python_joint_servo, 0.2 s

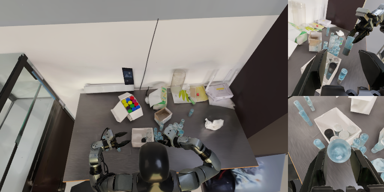R joints -38 -59 3 -38 87 67 4, 241 -54 170, 37 72 -59, 81 -56 -17, 31. L joints -15 49 35 -25 -52 55 -70, 234 139 229, 35 -93 -9, -91 -36 22, 50. Camera -84 49 1092, 57 -1 -82, -3 -100 0
right.servo_j([-0.665, -1.026, 0.044, -0.672, 1.511, 1.173, 0.065])
right.gripper.move(0.031)
left.servo_j([-0.256, 0.850, 0.605, -0.430, -0.908, 0.960, -1.224])
left.gripper.move(0.050)

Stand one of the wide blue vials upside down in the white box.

right.servo_j([-0.531, -0.952, -0.040, -0.631, 1.418, 1.040, 0.218])
right.gripper.move(0.019)
left.servo_j([-0.329, 0.852, 0.507, -0.382, -0.874, 0.912, -1.250])
